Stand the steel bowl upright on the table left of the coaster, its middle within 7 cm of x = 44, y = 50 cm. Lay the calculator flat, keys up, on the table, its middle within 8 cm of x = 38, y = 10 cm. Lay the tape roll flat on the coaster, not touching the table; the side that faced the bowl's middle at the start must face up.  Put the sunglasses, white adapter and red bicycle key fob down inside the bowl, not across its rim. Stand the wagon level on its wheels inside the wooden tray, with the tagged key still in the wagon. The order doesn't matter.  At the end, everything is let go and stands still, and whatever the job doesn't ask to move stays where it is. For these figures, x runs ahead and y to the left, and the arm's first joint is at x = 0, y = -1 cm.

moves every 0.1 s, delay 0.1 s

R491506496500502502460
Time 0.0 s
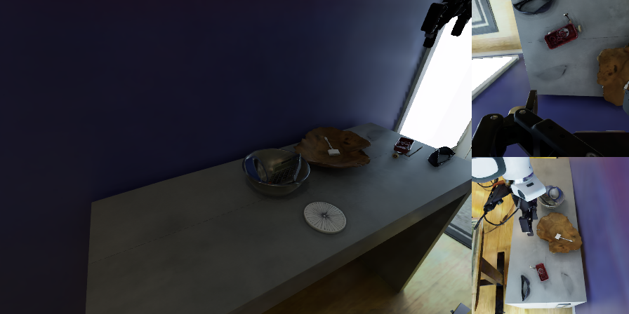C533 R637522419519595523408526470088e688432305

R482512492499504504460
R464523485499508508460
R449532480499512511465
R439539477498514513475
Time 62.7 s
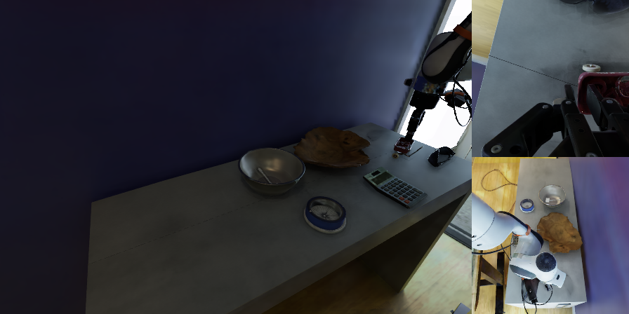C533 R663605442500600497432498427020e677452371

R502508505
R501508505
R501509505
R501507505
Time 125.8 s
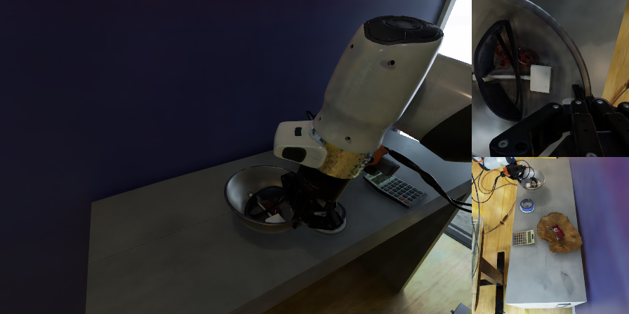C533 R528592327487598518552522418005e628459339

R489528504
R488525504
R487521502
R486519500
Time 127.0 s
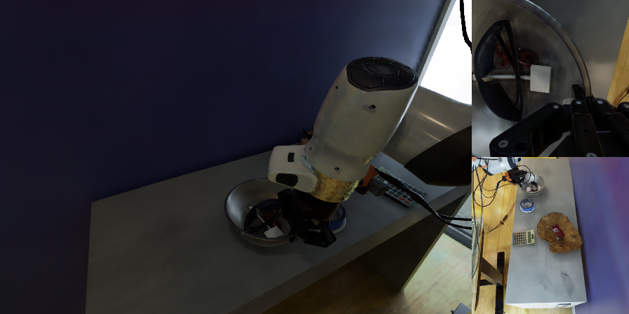C533 R527601327489598518552521417005e623466339

R493506500
R496504500
R498501501
hold
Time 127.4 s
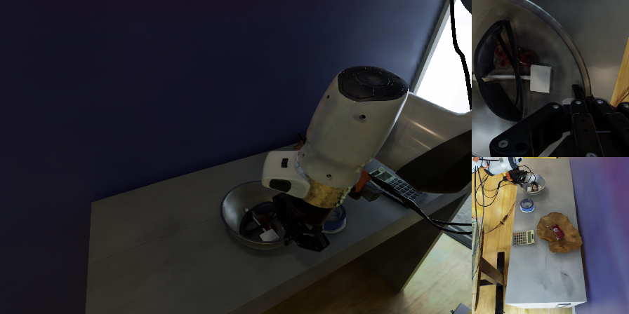C533 R525604327488598518552522417005e621468339

R501498501
R502498500
R502498500
R502498500
R502498500
R502498500
R502498500
R502498500
R502498500
R502498500
R502498500
R502499500
R502499500
R503499500
R503500500
R503499499500499499531
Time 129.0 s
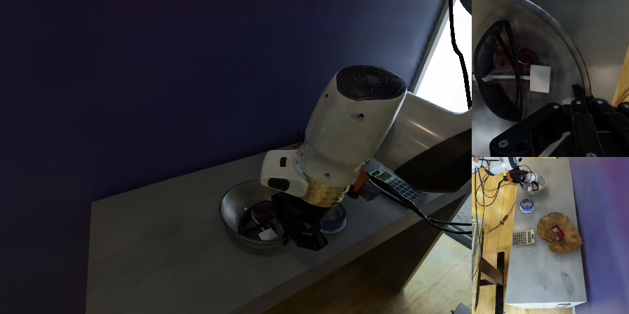C533 R524603327488598519552522417005e621468339

R502499499500500499531
R502499500500500499529
R503501500500500499519
R504503500500500499509
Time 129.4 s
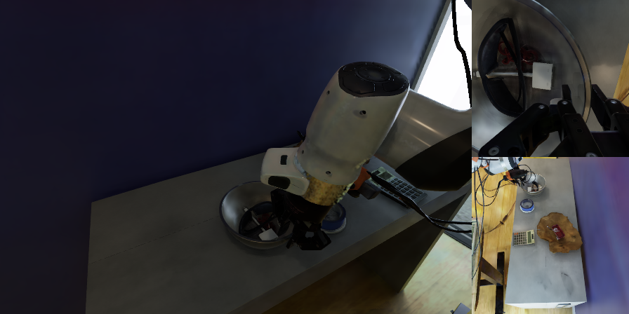C533 R524602327487597519552523417031e622467339

R504504499
R503504500
R502503500
R500502501
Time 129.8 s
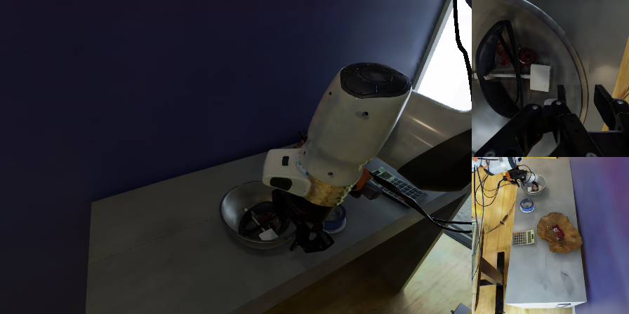C533 R525603327488597519552522418036e622467338

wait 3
R500494498
R501486497
R501477495
R503470495
R505461494
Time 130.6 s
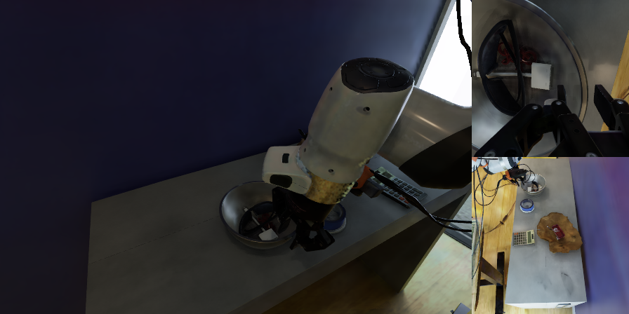C533 R524599327488597519552523417036e623465338

R507455494
R509447494
R510442494
R510448495
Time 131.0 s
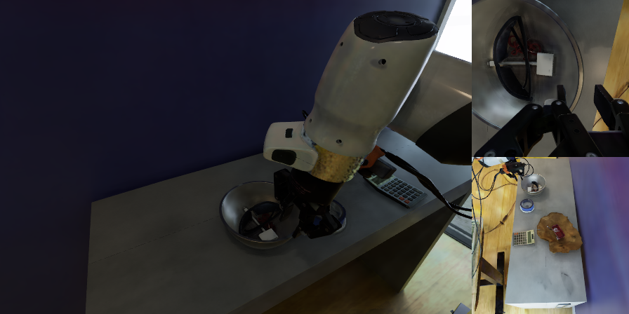C533 R524588325488597519551522417036e627460337

R510456496
R509473498
R508486499
R507495499
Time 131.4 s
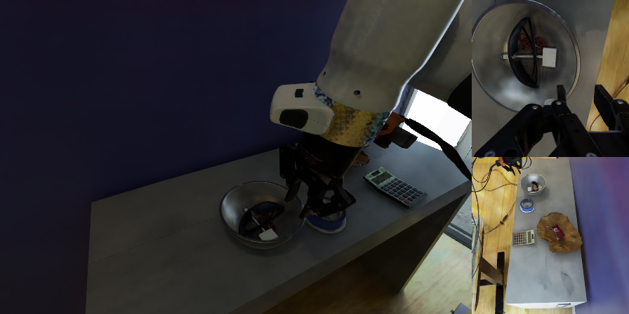C533 R525575324488597520551523417036e633453335

R505499499
R503499498
R502498498
R501497498
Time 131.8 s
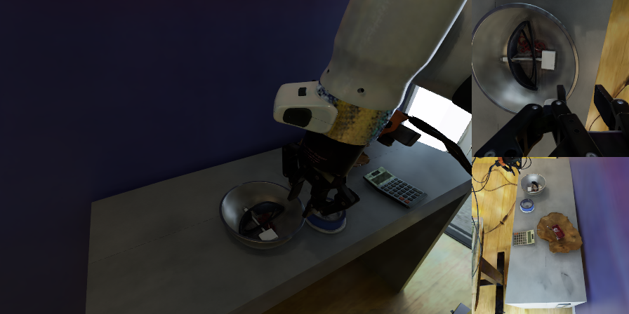C533 R527575324488597519552523417036e634452335

R501497499
R501498500
hold
hold
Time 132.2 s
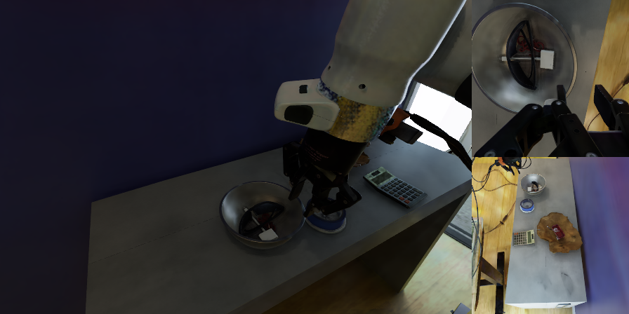C533 R527575324488598519552522417036e634452335

hold
hold
hold
hold
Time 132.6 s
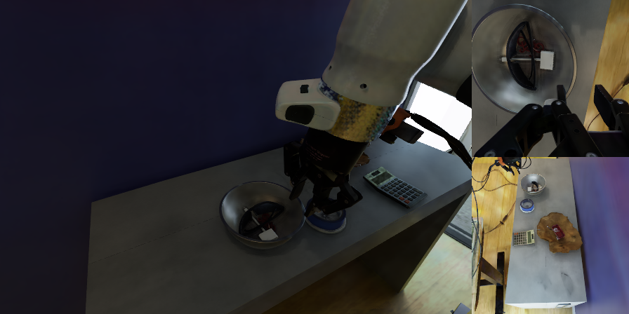C533 R527575324489598519552522418036e635452335

hold
hold
hold
hold
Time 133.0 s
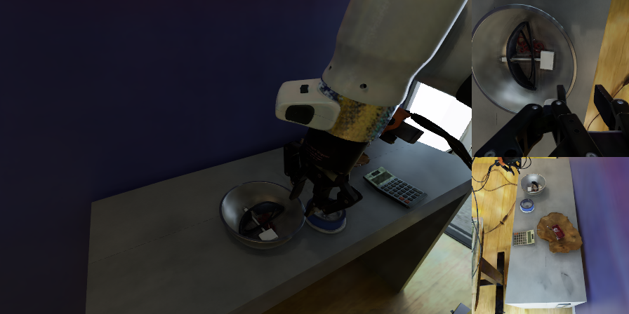C533 R527575324489598519552522418036e635452335

hold
hold
hold
hold
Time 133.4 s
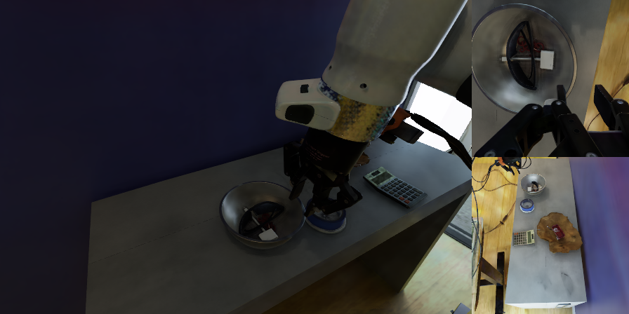C533 R527575324488598519552522418036e635452335

done
